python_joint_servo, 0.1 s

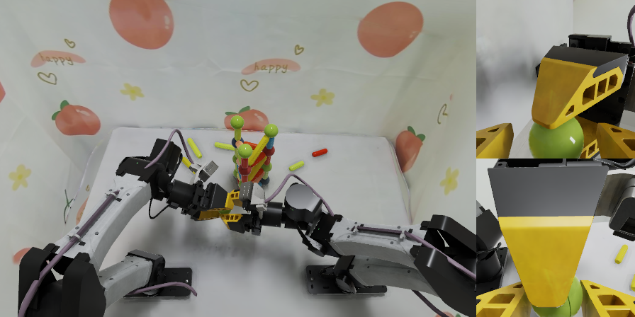R joints 53 64 12 45 -26 -3, 136 54 177, 18 98 -11, 98 -18 -2, 33. L joints -15 65 43 -59 64 -10, 135 60 179, -17 -88 -44, -7 -43 90, 58. Camera -124 20 829, 52 0 -85, -1 -100 -1
right.servo_j([0.925, 1.123, 0.212, 0.785, -0.458, -0.047])
right.gripper.move(0.033)
left.servo_j([-0.266, 1.135, 0.743, -1.029, 1.117, -0.179])
left.gripper.move(0.058)

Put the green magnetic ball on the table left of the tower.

right.servo_j([0.924, 1.122, 0.209, 0.783, -0.457, -0.047])
right.gripper.move(0.028)
left.servo_j([-0.267, 1.122, 0.737, -1.009, 1.113, -0.217])
left.gripper.move(0.053)
